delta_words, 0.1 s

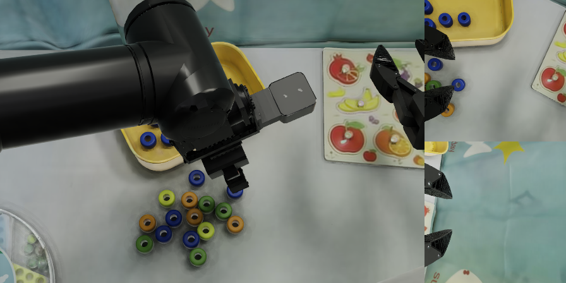R 261 633 392, -15 34 93, 99 0 16, 49. L 29 778 271, 16 98 12, 37 5 -93, 42. Camera 859, 0 93 37, 100 0 0

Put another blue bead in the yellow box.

R right 0 tipaway 0 open 1 L up 3 near 19 tipnear 2 ccw 5 tipright 1 open 1
